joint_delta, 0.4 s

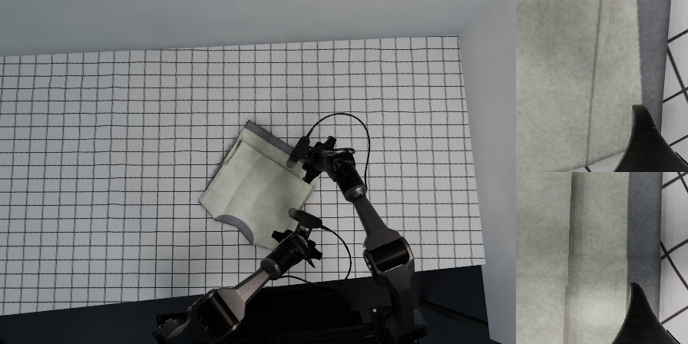R joints 21 129 -102 12 49 -42, 479 -93 47, 25 22 -94, 82 -56 9, 38. L joints -58 117 -80 -4 50 -25, 233 -45 41, 5 -12 -99, -47 -88 9, 39. Camera 240 65 1461, 14 0 -99, -4 -100 0

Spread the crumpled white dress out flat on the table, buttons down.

R496509522512463490499 L500511522497471505499
